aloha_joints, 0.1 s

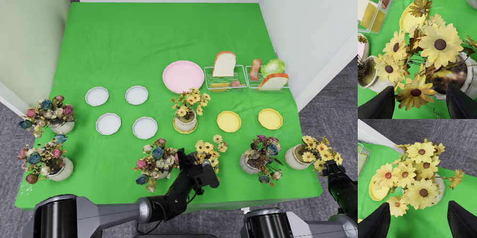R joints -86 56 -30 53 53 -42, 156 -496 203, 67 -33 -67, -74 -43 -53, 56. L joints -75 105 -58 85 37 -71, 229 -90 145, 71 -41 -58, -71 -39 -59, 50. Camera 12 -13 855, 47 -2 -88, -3 -100 1
[-1.315, 1.841, -1.007, 1.485, 0.637, -1.239, 0.50, -1.496, 0.983, -0.529, 0.925, 0.931, -0.739, 0.56]

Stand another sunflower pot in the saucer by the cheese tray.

[-1.315, 1.841, -1.007, 1.485, 0.637, -1.239, 0.47, -1.496, 0.983, -0.529, 0.925, 0.931, -0.739, 0.55]
